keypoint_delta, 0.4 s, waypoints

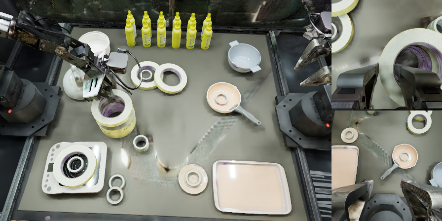R 340 462 351, -51 86 0, 0 0 100, 43. L -150 623 398, 41 91 -3, -3 -2 -100, 24. Camera 730, 1 88 48, 100 -2 0

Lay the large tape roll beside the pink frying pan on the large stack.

R500500500500500495500500504 L497525500499501515498500486
